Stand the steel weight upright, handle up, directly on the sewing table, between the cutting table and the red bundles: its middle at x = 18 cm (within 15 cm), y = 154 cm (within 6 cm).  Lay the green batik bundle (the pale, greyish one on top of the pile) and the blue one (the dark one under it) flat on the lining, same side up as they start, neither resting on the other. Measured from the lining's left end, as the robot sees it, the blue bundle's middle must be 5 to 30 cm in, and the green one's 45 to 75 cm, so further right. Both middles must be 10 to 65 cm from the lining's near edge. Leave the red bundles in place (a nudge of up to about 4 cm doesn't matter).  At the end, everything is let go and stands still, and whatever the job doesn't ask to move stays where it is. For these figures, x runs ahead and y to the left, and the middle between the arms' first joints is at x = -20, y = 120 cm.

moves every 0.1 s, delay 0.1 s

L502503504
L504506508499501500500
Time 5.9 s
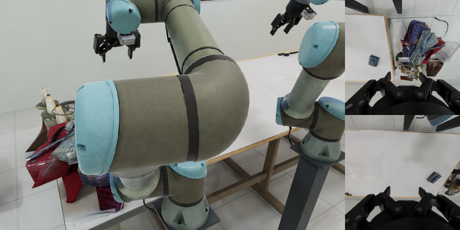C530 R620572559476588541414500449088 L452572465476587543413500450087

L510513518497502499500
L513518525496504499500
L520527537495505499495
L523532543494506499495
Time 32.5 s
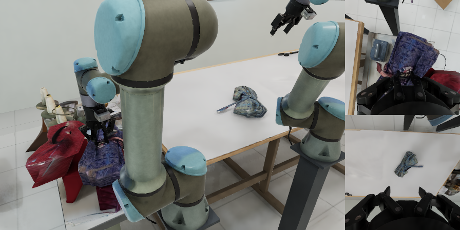C530 R620572559476588541414500449088 L432650448500600501423501436036

L501504500
hold
hold
L501502499
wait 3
L501501499499500500464
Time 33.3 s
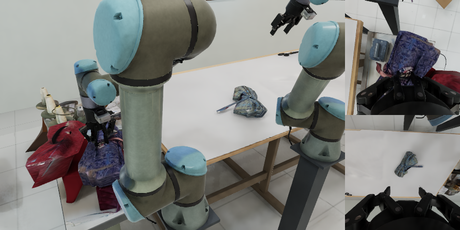C530 R620572559476588541414500449088 L431651448500600501423501436036

L501501499499500500464
L501501499499500500464
L502501498499500500480
L502502498499500500491
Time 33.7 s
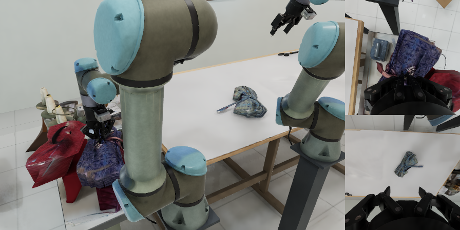C530 R620572559476588541414500449088 L432650449500600501423501436009

L503498498499500500491
L502500499499500500491
L502499499
hold
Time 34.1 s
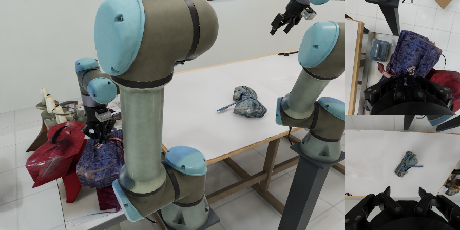C530 R620572559476588541414500449088 L432650448500600501423500436009

hold
hold
L501496500
L501491501
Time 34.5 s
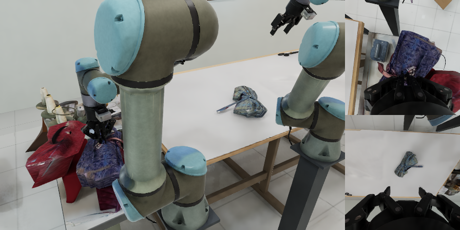C530 R620572559476588541414500449088 L432650448500600500423500436009

L502480501
L502473502
L506467505
L509465508
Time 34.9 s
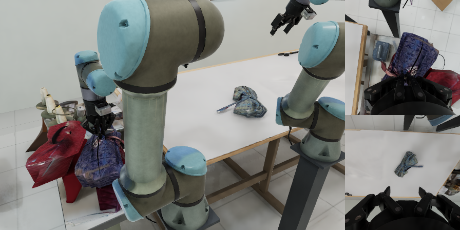C530 R620572559476588541414500449088 L433641448500600500423500436009

L516468513
L520473516
L530481523
L536485528
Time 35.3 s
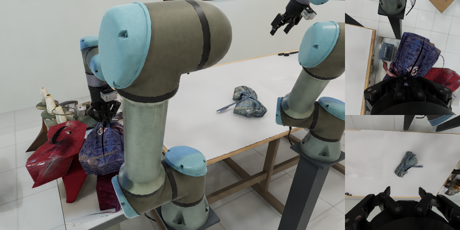C530 R620572559476588541414500449088 L441631454500600500423500436009

L547493535
L552498540
L559502544
L560502545500499500491
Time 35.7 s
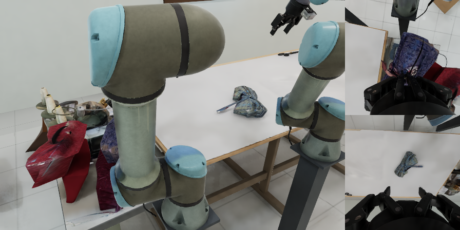C530 R620572559476588541414500449088 L456630466500600500423500436009

L562503545
L561502546
L562503547
L562502547
